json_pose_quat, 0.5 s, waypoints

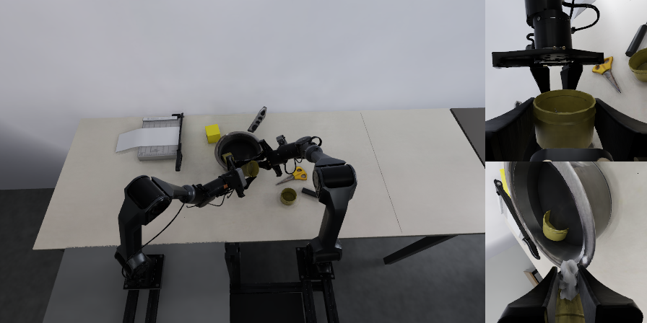R 370 -114 126, 22 76 -61, -51 -45 -73, 22. L 320 -85 152, 55 -80 -24, -67 -25 -70, 61. Camera -191 -31 1031, 53 -3 -85, -5 -100 0
{"right": {"position": [0.370, -0.114, 0.126], "rotation": [0.439, -0.851, 0.288, 0.022], "gripper": 0.022}, "left": {"position": [0.320, -0.085, 0.152], "rotation": [0.050, 0.500, -0.610, 0.613], "gripper": 0.061}}

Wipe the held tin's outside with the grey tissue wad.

{"right": {"position": [0.369, -0.110, 0.130], "rotation": [0.446, -0.852, 0.274, 0.024], "gripper": 0.000}, "left": {"rotation": [0.050, 0.497, -0.609, 0.616], "gripper": 0.021}}
